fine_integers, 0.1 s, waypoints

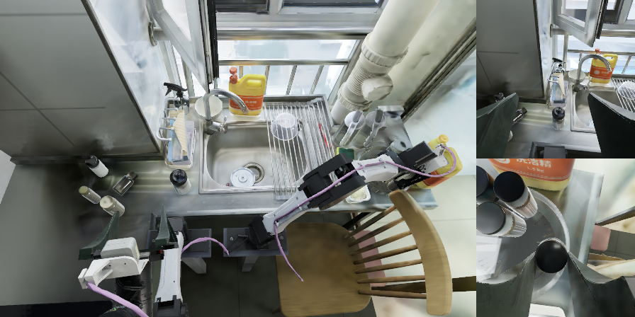R 178 -667 113, 16 -75 -65, -98 -21 1, 37. L -38 131 459, 98 11 18, 11 -99 0, 87. Camera -193 -47 962, 48 -3 -88, -3 -100 2
17821,-66741,11282,19111,-15359,8773,3745,-3762,13102,45883,-19572,-1033,-23474,8697

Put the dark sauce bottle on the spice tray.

18254,-66166,9274,19591,-15197,8750,0,-3655,13089,45778,-19736,-1005,-23339,8700
